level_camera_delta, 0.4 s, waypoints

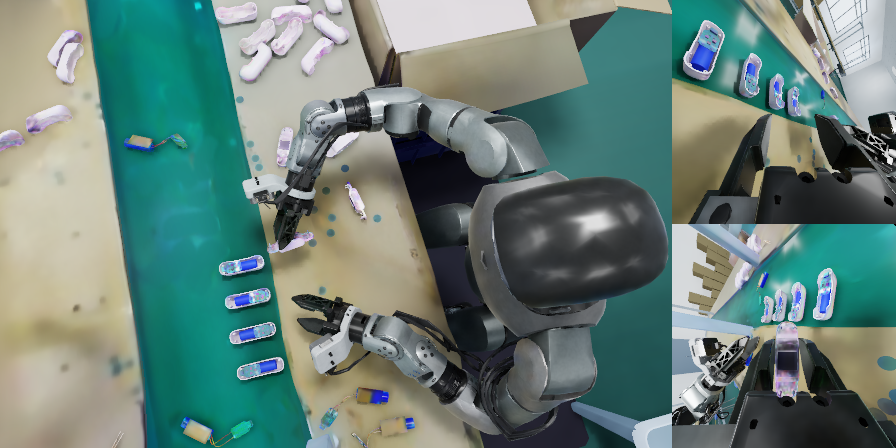R -98 764 141, -33 51 -80, -26 76 59, 25. L -63 778 18, -89 38 26, -12 -73 67, 48. Camera 864, 0 98 22, 100 0 0

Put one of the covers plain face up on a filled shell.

R503482466470492495475 L520482513534497519501
